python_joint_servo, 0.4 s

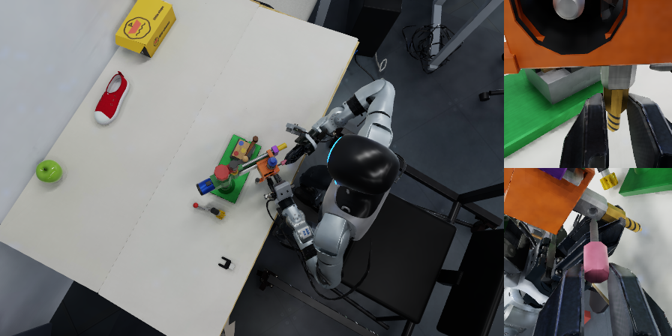R joints -23 -73 59 -29 102 0 27, 188 -33 87, 34 93 -13, 42 -28 -86, 12. L joints 12 28 -32 -28 -6 -1 4, 222 23 67, 81 -58 -10, -58 -81 -3, 12. Camera 156 274 1159, 11 -21 -97, -88 -47 0
right.servo_j([-0.397, -1.272, 1.038, -0.504, 1.778, -0.009, 0.463])
right.gripper.move(0.012)
left.servo_j([0.215, 0.488, -0.552, -0.490, -0.104, -0.018, 0.072])
left.gripper.move(0.012)

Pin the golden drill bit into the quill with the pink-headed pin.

right.servo_j([-0.414, -1.255, 1.043, -0.502, 1.765, -0.013, 0.446])
right.gripper.move(0.000)
left.gripper.move(0.000)
